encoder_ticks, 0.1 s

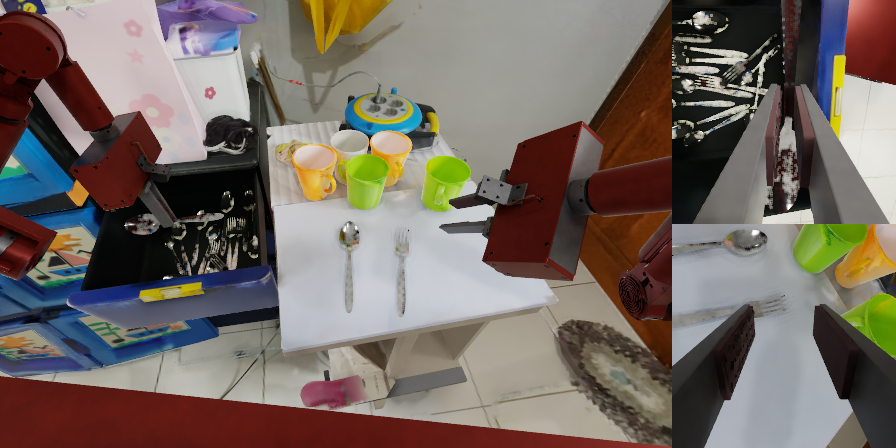R joints 165 -86 -106 -110 55 129 -16, 445 -139 143, 50 44 -75, 86 -32 39, 35. L joints -147 -67 126 -99 -69 124 22, 475 356 55, -7 -16 -99, -97 -21 10, 7. Torso joints 589. Base. Head 6 49. Camera 109 7 493, 65 6 -75, 9 -100 0
3927,1074,846,792,2673,3519,1869,35,375,1288,3478,924,1264,3459,2297,7,589,0,0,2048,2112,2601

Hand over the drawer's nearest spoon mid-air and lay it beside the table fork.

3931,1033,833,817,2650,3515,1812,35,342,1222,3507,907,1261,3465,2240,1,589,0,0,2049,2113,2600
